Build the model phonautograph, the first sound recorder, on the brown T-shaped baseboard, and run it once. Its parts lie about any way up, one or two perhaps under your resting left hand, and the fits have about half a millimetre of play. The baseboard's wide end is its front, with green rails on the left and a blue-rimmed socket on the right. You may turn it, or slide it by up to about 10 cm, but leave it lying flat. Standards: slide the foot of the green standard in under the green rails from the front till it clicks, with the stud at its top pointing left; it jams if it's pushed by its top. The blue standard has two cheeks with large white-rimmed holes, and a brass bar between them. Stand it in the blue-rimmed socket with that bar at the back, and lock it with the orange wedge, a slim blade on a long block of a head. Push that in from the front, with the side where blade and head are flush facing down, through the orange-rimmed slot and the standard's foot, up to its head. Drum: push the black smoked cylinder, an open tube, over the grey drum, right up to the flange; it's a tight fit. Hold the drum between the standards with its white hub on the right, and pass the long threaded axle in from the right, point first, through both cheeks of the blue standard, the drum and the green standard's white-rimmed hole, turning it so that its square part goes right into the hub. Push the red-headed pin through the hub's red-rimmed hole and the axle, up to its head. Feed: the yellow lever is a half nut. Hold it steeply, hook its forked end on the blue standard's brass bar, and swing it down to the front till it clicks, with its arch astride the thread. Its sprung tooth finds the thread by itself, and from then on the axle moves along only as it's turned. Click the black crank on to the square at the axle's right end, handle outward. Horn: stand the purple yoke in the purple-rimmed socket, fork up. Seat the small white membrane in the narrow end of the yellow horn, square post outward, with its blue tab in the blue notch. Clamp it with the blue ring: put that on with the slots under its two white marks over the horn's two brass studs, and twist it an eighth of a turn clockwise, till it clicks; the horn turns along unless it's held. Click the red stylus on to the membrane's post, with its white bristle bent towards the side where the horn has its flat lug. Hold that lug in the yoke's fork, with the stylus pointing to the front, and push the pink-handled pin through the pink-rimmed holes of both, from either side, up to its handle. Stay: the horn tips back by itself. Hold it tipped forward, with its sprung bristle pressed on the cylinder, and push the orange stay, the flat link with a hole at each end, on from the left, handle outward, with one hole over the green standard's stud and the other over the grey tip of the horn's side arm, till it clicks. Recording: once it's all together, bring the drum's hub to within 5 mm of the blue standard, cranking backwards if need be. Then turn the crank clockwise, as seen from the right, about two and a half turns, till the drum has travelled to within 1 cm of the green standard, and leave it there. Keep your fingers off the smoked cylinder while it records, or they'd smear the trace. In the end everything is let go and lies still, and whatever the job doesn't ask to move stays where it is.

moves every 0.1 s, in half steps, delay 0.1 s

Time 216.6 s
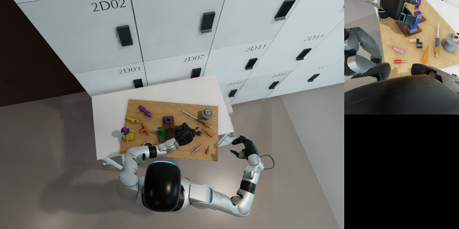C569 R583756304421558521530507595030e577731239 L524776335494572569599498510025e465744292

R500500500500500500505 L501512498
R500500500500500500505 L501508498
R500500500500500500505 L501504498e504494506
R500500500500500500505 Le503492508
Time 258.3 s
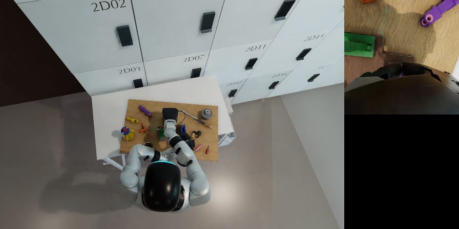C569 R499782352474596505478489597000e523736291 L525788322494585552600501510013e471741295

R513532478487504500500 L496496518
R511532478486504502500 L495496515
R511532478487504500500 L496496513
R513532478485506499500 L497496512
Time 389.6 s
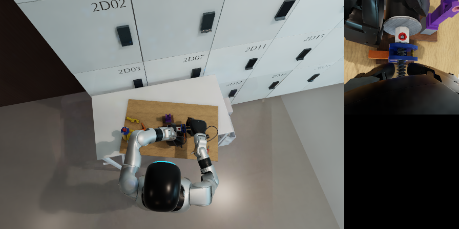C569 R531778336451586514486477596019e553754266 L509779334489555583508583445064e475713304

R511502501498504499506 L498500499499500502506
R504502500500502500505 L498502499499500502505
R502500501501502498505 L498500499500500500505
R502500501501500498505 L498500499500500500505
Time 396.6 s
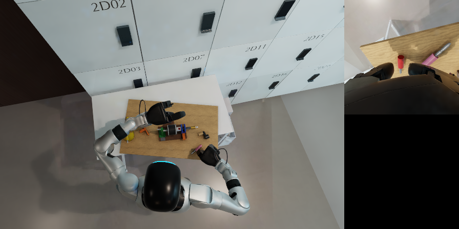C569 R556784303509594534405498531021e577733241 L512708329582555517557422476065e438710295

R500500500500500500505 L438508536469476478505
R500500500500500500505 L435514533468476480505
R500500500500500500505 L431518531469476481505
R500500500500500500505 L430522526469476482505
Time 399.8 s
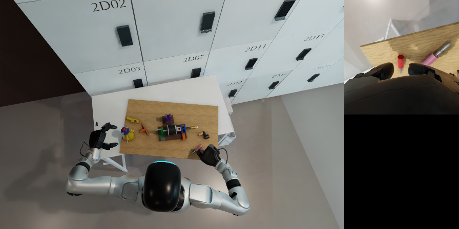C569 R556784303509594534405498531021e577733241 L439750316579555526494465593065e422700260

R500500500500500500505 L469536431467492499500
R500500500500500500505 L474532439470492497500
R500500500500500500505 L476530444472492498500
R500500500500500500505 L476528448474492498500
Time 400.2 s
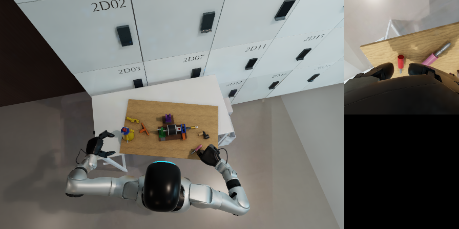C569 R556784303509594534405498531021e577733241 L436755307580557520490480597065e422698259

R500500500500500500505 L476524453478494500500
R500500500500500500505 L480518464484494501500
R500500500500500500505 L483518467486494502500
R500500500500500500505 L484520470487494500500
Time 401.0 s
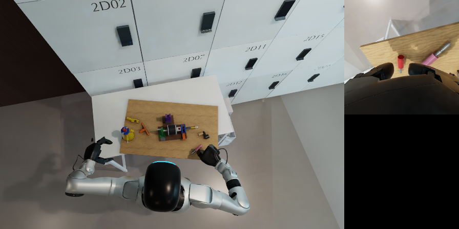C569 R556784303509594534405498531021e577733241 L433759300581556516487491599065e422698259

R500500500500500500505 L487518471488496501500
R500500500500500500505 L487514476491496500500
R500500500500500500505 L487512480490496502500
R500500500500500500505 L489510481490496502500
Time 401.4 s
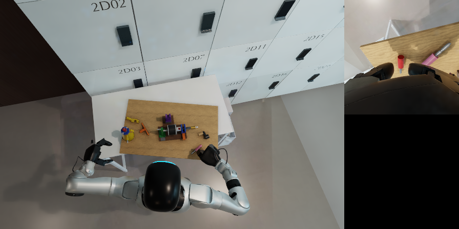C569 R556784303509594534405498531021e577733241 L433760299582555516486493599065e422699259

R500500500500500500505 L490510480490496502500
R500500500500500500505 L490510480492498503500
R500500500500500500505 L492508485495498502500
R500500500500500500505 L495504491
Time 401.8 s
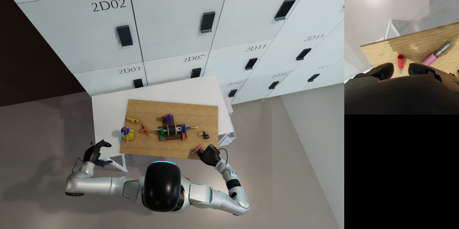C569 R556784303509594534405498531021e577733241 L432761297582556515485495599065e422699259

R500500500500500500505 L498502495
R500500500500500500505
R500500500500500500505
R500500500500500500505
R500500500500500500505
R500500500500500500505
R501512503500500500505
R502522505500500500505
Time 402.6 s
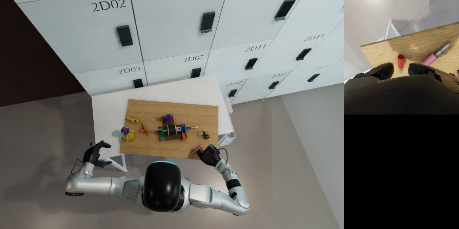C569 R556784303509594534405498532021e577733241 L431761296581556515484496599065e422699259

R501526507498498499505
R501518503498498499505
R500516500497498501505
R497516501499498502505
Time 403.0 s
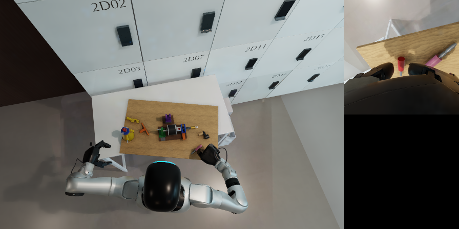C569 R557787304509594534405498532021e576735243 L431761296581556515484496599065e422699259

R498518504499498502505
R498520504500498500505
R498520504500498500505
R497514501500498500505
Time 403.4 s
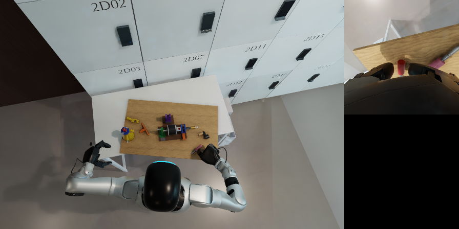C569 R557790305509594534405498531021e575737244 L431761296581556515484496599065e422699259

R497506501500500500505
R497502501500500500505
R497500501500500500505
R496502500499500502505
R496500500499498502505
R496502500500498500505
R497502501500500500505
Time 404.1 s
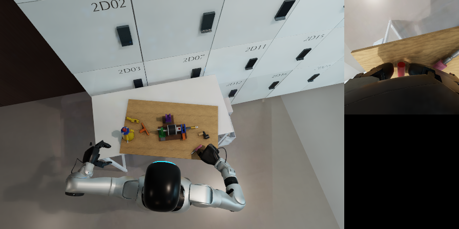C569 R557791305509594534405498531022e575738244 L431761296581556515484496599065e422699259

R498500499500500500505
hold
R498500499500500500477
R498500499500500500477
R500500500500500500484
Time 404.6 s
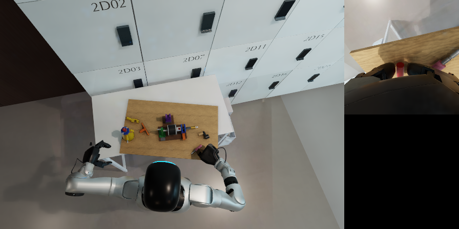C569 R556791305509594534405498531014e575738244 L431761296581556515484496599065e422699259

R500500500500500500493
R500500500500500500493
R501500498500500500493
R502500501
R500500500
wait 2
R501480498
R499458497
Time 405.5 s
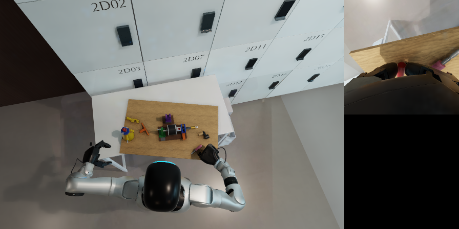C569 R556791305509594534405498530010e575737244 L431761296581556515484496599065e422699259

R509438509503508504493
R518428522505518509493
R529410532506526514493
R533390541509530518493
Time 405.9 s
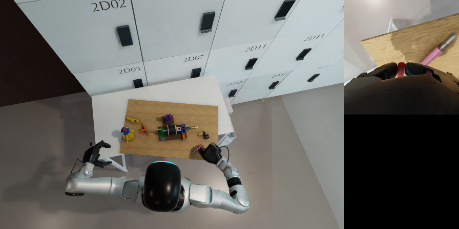C569 R559781306510594533407497536010e577732242 L431761296581556515484496599065e422699259

R526374546511532523493
R517370546511532528493
R510376547513530533493
R504386546514530536493
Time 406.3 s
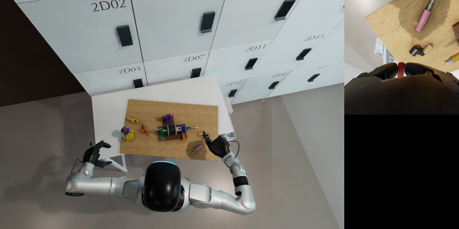C569 R564762313505593536416485552010e580724242 L431761296581556515484496599065e422699259

R503408539510530538493
R502420537510528538493
R504438533507528539493
R503450530505528540493
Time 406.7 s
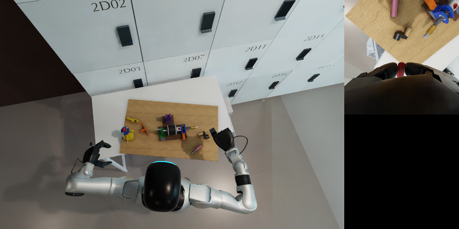C569 R564748319492591540431466563010e580722243 L431761296581556515484496599066e422699259

R502464528502526541493
R501472525499524542493
R498486523497522543493
R494494522495522542493
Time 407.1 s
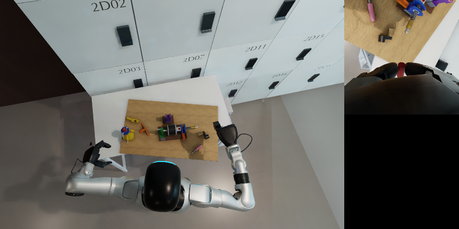C569 R563743324476587543451451572010e579726245 L431761296581556515484496599066e422699259

R489500522493522541493
R486504520492520543493
R481510520491518542493
R477514520489516541493
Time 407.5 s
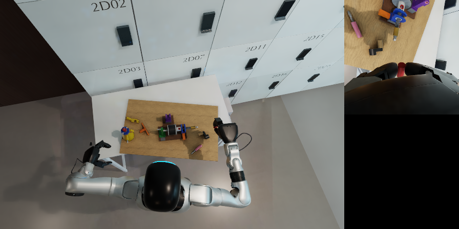C569 R561744327460581544474444579010e578731248 L431761296581556515484496599066e422699259

R471516519487514540493
R465520516486514542493
R459522516486512542493
R453522515484512541493
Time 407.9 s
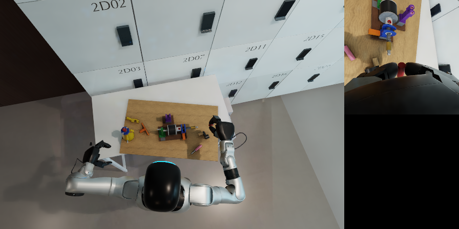C569 R555747330444572542495446584010e575738252 L431761296581556515484496599066e422699259

R447522512485510539493
R442522509485508539493
R434524508484508541493
R429520508484508541493
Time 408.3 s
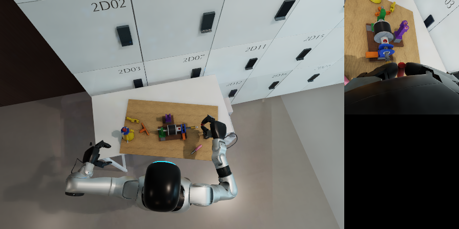C569 R546752332430560540513456589010e569745256 L431761296581556515484496599066e422699259

R423520502483508539493
R420520499483506539493
R445510498490504524493
R450508498494504522493
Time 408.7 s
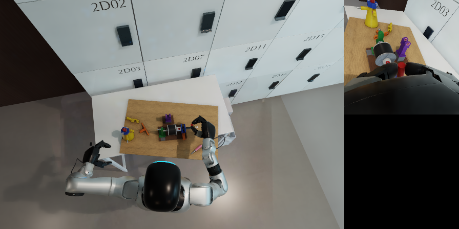C569 R533756333419545538527471592010e562751260 L431761296581556515484496599066e422699259

R453508497495504520493
R446508496495504524493
R463504498497502516493
R469508496498502513493
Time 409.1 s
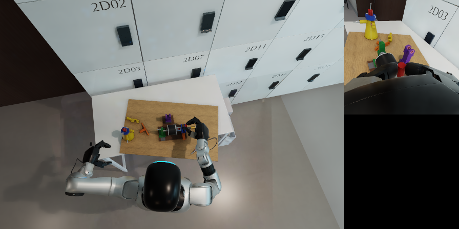C569 R526759332416536540534479592010e556755260 L431761296581556515484496599066e422699259

R473510496501502512493
R471512495501502512494
R474508498502502510494
R479502498501500507494
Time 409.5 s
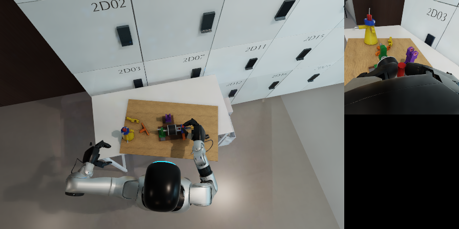C569 R523761332415531542538483591010e552757259 L431761296581556515484496599066e422699259

R483504498502498505494
R486508497504498506494
R483510498505500507494
R483508498504500506494
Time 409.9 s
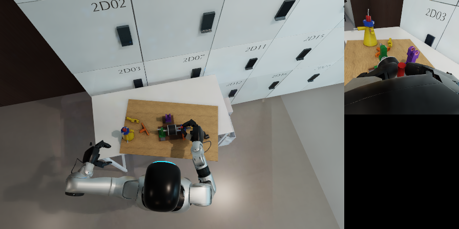C569 R522763332415528544541484590010e550758258 L431761296581556515484496599066e422699259

R485500499
R487496498
R487494498
R487494498
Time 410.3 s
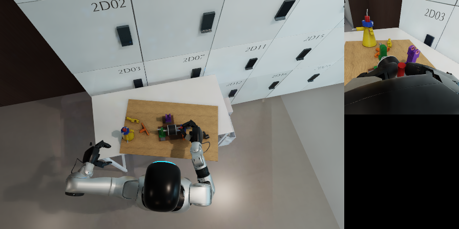C569 R521764332415527545542484589010e549758257 L431761296581556515484496599066e422699259

R487494498
R487494498
R491494500
R496494500
R497496501
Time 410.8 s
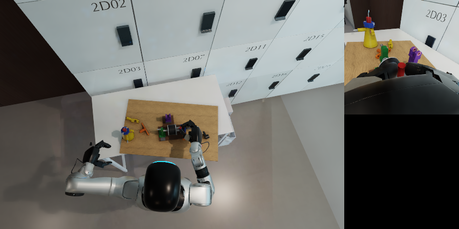C569 R520764331414526544541484590010e549758257 L431761296581556515484496599066e422699259

R497496501
hold
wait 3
R501500503498500499494
R500500504494500499494
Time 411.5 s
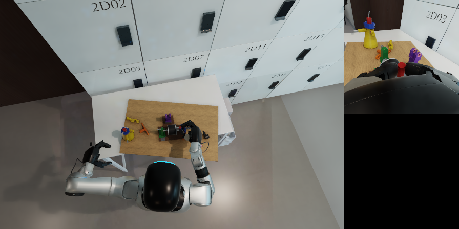C569 R520764331414526544541484590010e549758257 L431761296581556515484496599066e422699259

R499502506492500498494
R500504504489500499494
R500506504489500499494
R500506504488502501494
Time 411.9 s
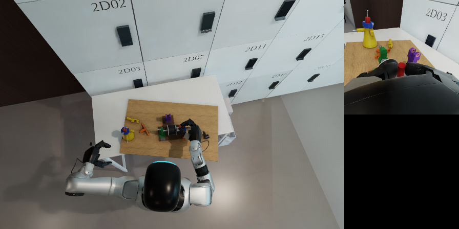C569 R520763333414529543541486590010e549758259 L431761296581556515484496599066e422699259

R499508502490502502494
R500510500493500501494
R501510498
R500506500
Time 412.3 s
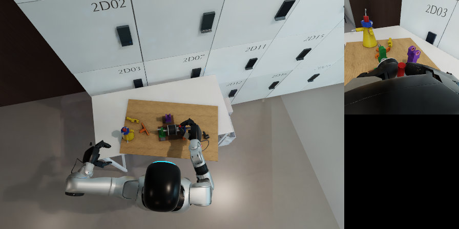C569 R520764333415530543541489590010e548758261 L431761296581556515484496599066e422699259

hold
R500504500
R501508498
R500508500
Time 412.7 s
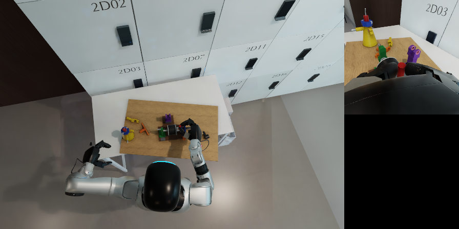C569 R520764333415531542541489591010e548758261 L431761296581556515484496599066e422699259

R500508500
R500510500
R500510500
R501510498
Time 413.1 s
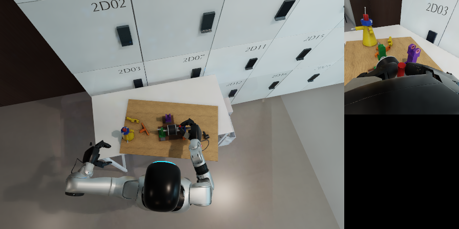C569 R520765334415531542541489591010e548758261 L431761296581556515484496599066e422699259

R499514497
R500516500
R500518500
R500518500
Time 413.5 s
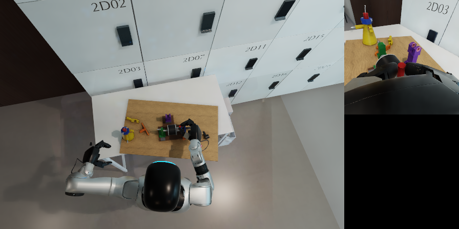C569 R520767334414530542541489591010e548758260 L431761296581556515484496599066e422699259

R501520498
R501520498
R501518498
R501514498
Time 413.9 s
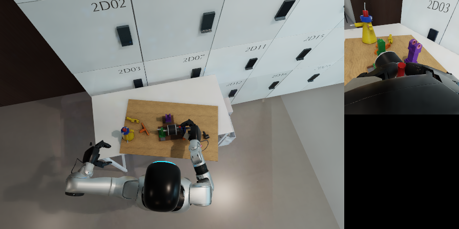C569 R519769334414530542540489591010e548758260 L431761296581556515484496599066e422699259

R501514498
R501514498
R501512498
R500500500500500500494
